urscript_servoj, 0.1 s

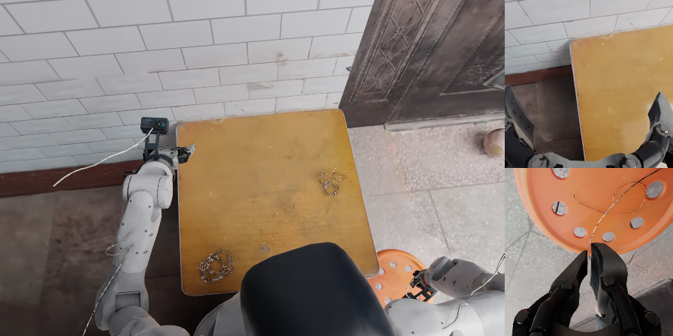R joints -44 -10 -30 -76 -121 -14 -10, 142 -544 -130, 0 0 -100, 82 57 1, 1. L joints 62 -61 -78 -112 58 15 -76, 560 251 358, 81 -11 -58, -14 -99 0, 126. Camera 45 56 1300, 40 -3 -91, -10 -99 -2
servoj([-0.7715, -0.1809, -0.5196, -1.3280, -2.1063, -0.2429, -0.1737]) # right
rq_move(252) # right
servoj([1.0838, -1.0704, -1.3565, -1.9488, 1.0081, 0.2567, -1.3305]) # left
rq_move(0) # left

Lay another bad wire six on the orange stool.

servoj([-0.9061, -0.3112, -0.4690, -1.1597, -2.0898, -0.1734, -0.1815]) # right
rq_move(255) # right
